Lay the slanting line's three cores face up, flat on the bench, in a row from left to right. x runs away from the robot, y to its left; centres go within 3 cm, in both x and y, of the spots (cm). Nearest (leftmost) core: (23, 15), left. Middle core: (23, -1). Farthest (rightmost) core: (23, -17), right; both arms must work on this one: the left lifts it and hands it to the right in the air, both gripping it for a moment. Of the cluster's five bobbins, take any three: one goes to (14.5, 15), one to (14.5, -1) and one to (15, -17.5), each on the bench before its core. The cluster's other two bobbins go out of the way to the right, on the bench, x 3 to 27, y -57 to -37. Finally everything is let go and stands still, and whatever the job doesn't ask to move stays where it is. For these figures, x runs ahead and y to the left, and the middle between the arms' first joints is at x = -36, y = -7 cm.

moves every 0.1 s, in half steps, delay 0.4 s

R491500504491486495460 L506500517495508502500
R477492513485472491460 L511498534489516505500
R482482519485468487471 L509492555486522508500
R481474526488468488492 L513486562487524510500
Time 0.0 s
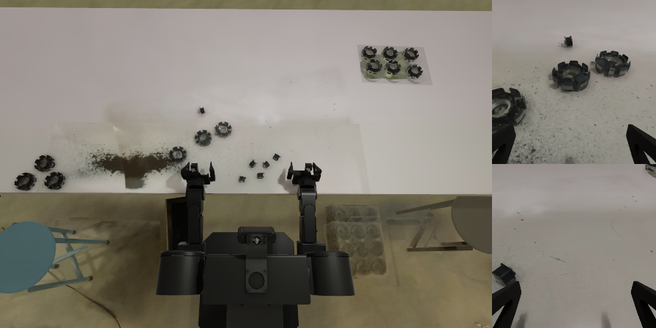C570 R571777352504536593600499497099e580774232 L452776351499535594600498501099e441774233

R476478524488468488500 L515490561485524511500
R477486521485468487500 L516498559483526510500
R479492521483468488500 L516498561484526509500
R481494522483468488500 L512496560484524509500
R483496521483470488500 L513498558482524508500
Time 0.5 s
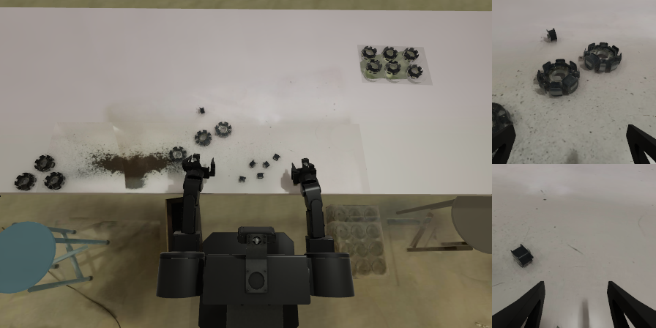C570 R565777353484552584597493523056e591771239 L455776360513549586599502484099e434772245

R481496522482470489500 L514500560483524510500
R481496522482468489500 L510502561483524510500
R482496523483468488500 L511504559483524510500
R486500522483470486500 L508506558481522511500
R483502521481470487500 L510506557480522509500
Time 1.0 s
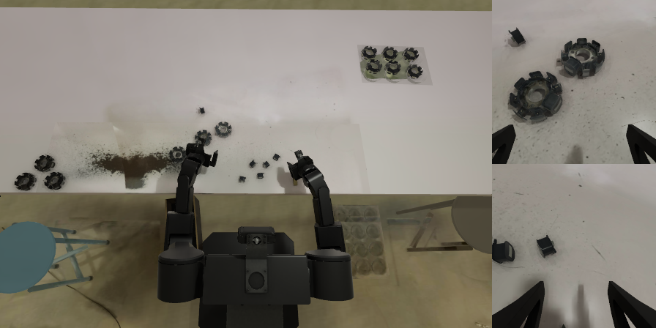C570 R559777355467568566585492551056e601765253 L460776373528563573592504461099e427765265

R483502521482470489500 L513508558480522509500
R486502522482470489500 L510512557480522509500
R488508521484474490500 L510518551484516507500
R488510523487482491500e512456560 L510520542489510505500
R488510517489486494500e513460549 L515522528491508504500
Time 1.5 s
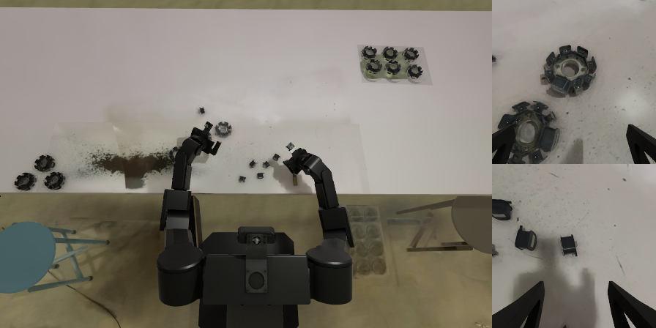C570 R553777358458580542566496575056e606758270 L465777386537575555581502441099e425755285

R497506512494490492500 L518516516493506503500
R499508512 L517508514
R493510510 L512506512
R491512509e506486513 L511506510
R489510509e507484515 L515504509
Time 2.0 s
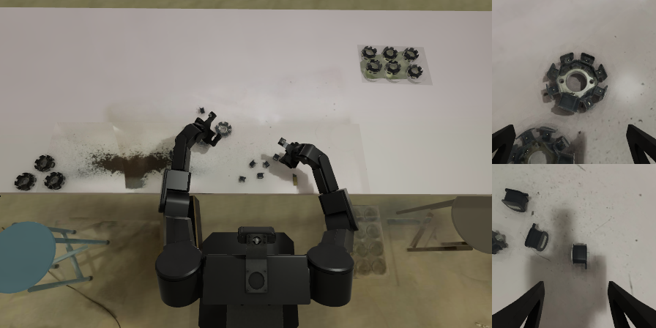C570 R549779361457587526553501585056e607750282 L467781394539581544576499434099e426744299

R493508510 L518502510
R501506513 L516500510
R501504513 L515498509
R498500510 L512496508
R499496507 L510494507
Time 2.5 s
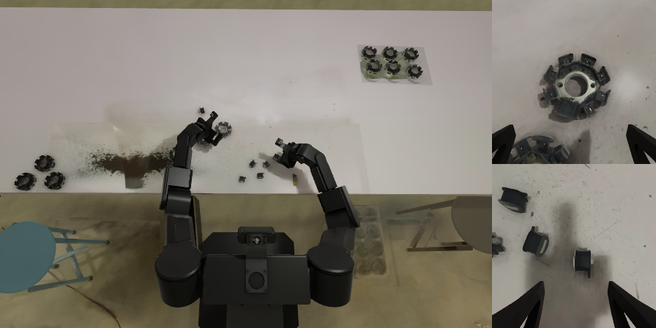C570 R546782361457587524552502585056e607748284 L467784396539581544576499435099e427743301

R497492508 L510492507
R497492508 L510492507
R497494508 L510492507
R497492508 L509492505
R498494505 L504496500
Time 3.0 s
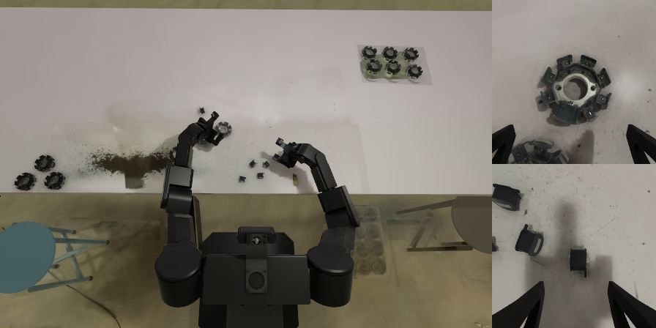C570 R547784362457587525553502585056e607748284 L468785396539581543576498435099e428742302

hold
hold
hold
R493512503 L505512502508502494500
R488524508500502500500 L511524506514502487500
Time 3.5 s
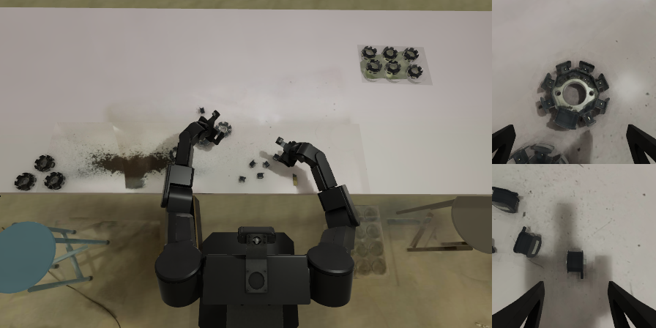C570 R547783363458587525553501585056e607748285 L469784397539581544575499434099e429742302

R483538506498504501500 L509542500507500490500
R485540505 L501554497498498496500
R491532500 L504544494
R493528499 L508534499
R494526501 L508528503
R493522499 L505524502
R495516498 L503510507
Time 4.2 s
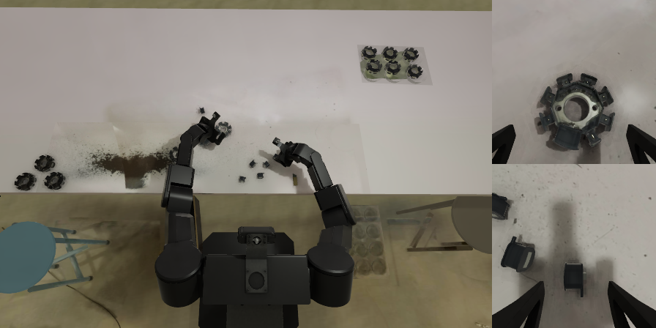C570 R544789365458587527554500584056e604749286 L472789400545574550574500433099e430742303

R497512499 L505504511
R497512499 L507506510
R496512500 L508508507
R496512500 L506508508
R496510500 L503506507
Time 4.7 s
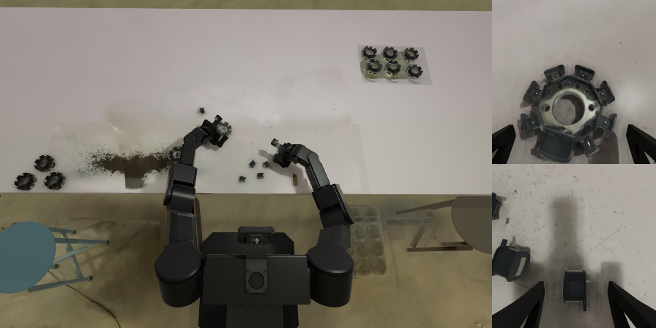C570 R543793366458587526554500584056e602750287 L473794400545575549574499433099e432741305

R498506501 L503502507
L500500504
hold
hold
hold
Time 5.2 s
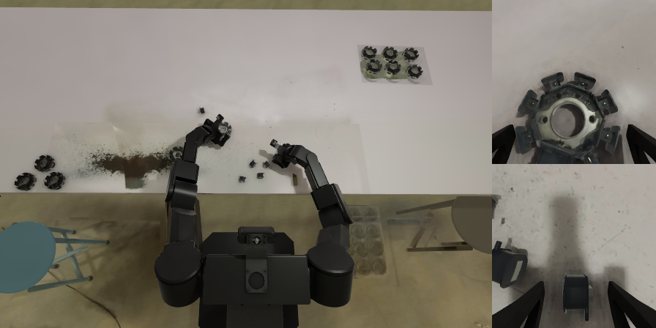C570 R542795366458587526554501584056e602750287 L475795402545575549574499433099e434739307

hold
R500500500500502500460 L499498503502500499460
R498500501500502500460 L501500502502500499460
R497500499501500502460 L497502499500500500460
R499500498501500502476 L499502498500500500460
R502500499500500500476 L498502501500500500460
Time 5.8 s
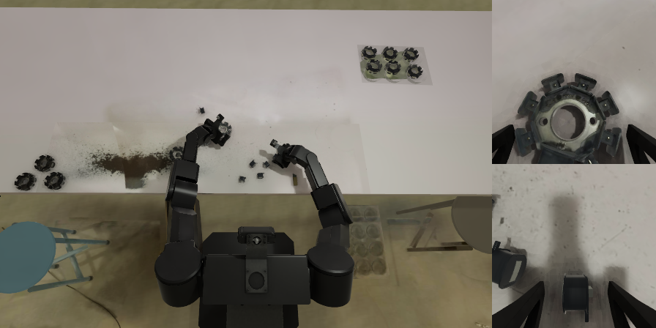C570 R542795366458587526554501584043e601750287 L475795402545574549574499433086e434738308

R501502497500500500476
R504476498 L497488499
R508450499 L499474498
R527438506 L506466495502504499490
R554436513 L515452495505508496490
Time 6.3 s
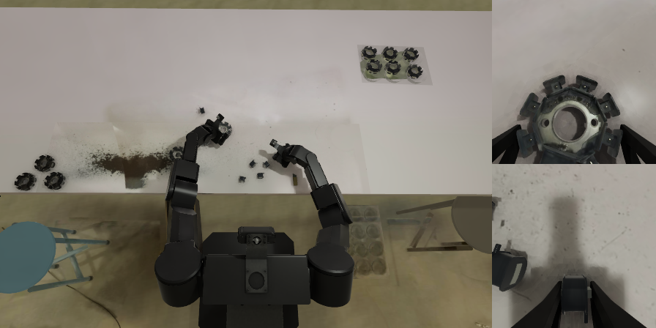C570 R542795366458587526554501584024e602750287 L475795402545574549574499433086e434738308

R567446518 L510458493504510494490
R570460519 L507466490505510496490
R568472515 L505472487503512497490
R581480514 L513470485505516496490
R563488513 L507480492503508497490
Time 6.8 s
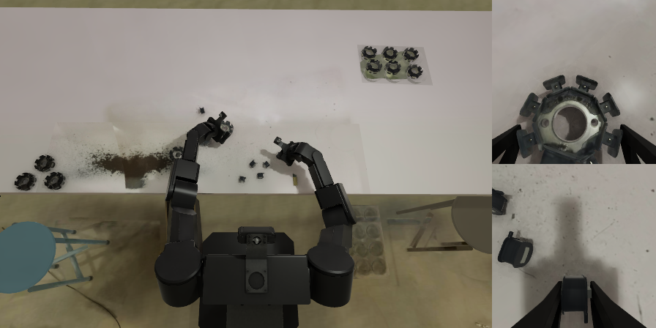C570 R550787366458588525555502584024e606747287 L479788401547576545569500428086e434738307

R563496513 L507480490503508497490
R565498512 L512480483503512497490
R585498514 L516476482505516496490
R571498512499506498490 L510484489503510497490
R565504512499506498490 L508488488501508497490
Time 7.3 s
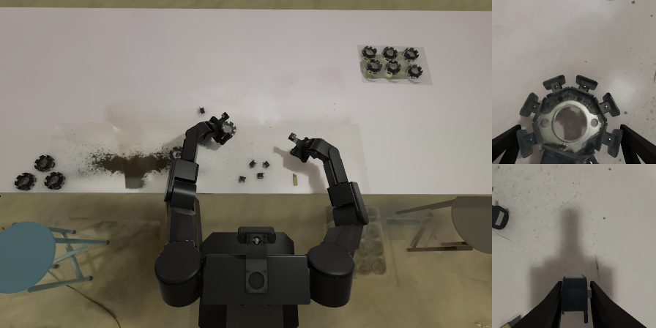C570 R562783368458587526553500585024e614741286 L481785397551576540562500421086e433738307

R565510512 L514486483501514497490
R584514515 L521482479504516498490
R568510509497506499490 L512488488504508498490
R560524506497506499490 L520484482505514496490
R552540507 L527484472503520497490
